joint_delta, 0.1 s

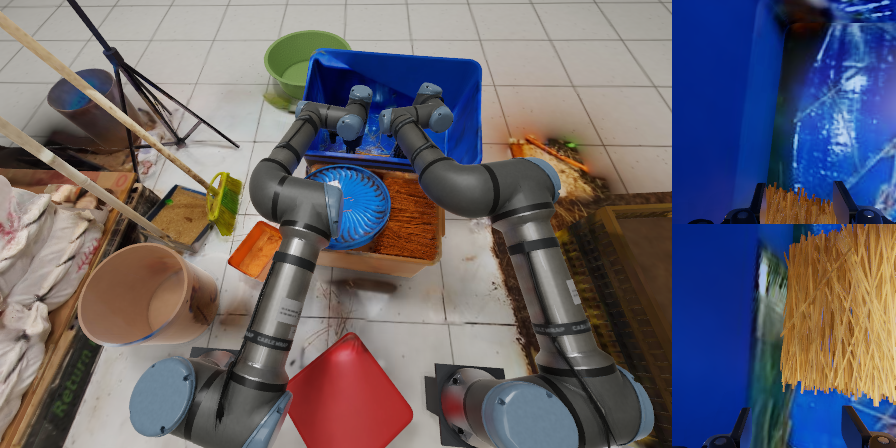R joints -77 -169 -31 -87 109 -77, 798 -171 102, -34 27 -90, 93 -2 -36, 63. L joints -102 -173 -21 -86 95 -105, 811 18 94, -15 12 -98, 99 5 -15, 49. Camera 71 -3 1015, 44 5 -89, 6 -100 -3

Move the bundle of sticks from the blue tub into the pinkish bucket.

R500498499503499495501 L500493510495499495499
